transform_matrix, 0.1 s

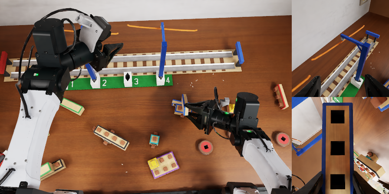R 284 -125 138, 45 82 -36, -64 2 -77, 31. L 425 97 340, 60 -71 -36, -77 -64 -1, 50. Camera 29 22 899, 37 -1 -93, -4 -100 0
right matrix: 0.620 -0.642 0.451 0.284 -0.576 0.018 0.817 -0.125 -0.532 -0.767 -0.359 0.138; gripper: 0.031
left matrix: 0.228 -0.767 0.600 0.425 -0.284 -0.642 -0.712 0.097 0.931 -0.008 -0.365 0.340; gripper: 0.050

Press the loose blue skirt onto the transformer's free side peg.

right matrix: 0.641 -0.628 0.442 0.283 -0.559 0.013 0.829 -0.124 -0.526 -0.778 -0.343 0.144; gripper: 0.000
left matrix: 0.043 -0.875 0.482 0.408 -0.364 -0.463 -0.808 0.062 0.930 -0.140 -0.338 0.326
